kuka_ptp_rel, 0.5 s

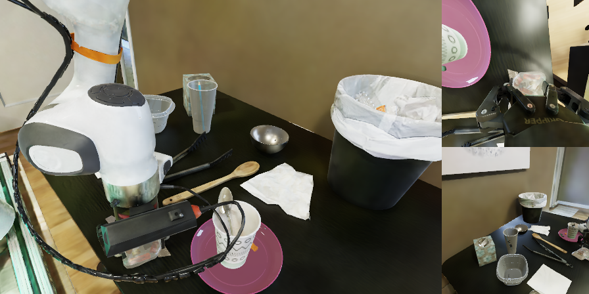R joints -36 32 7 -167 11 198 -118, 239 -145 7, 0 1 -100, -97 24 1, 71. Camera 119 -489 498, 56 61 -56, 76 -65 5

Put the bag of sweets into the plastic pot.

PTP_REL {A1 2.67, A2 -8.18, A3 -1.60, A4 -0.96, A5 1.48, A6 -9.50, A7 -0.50}
GRIP(30.5)
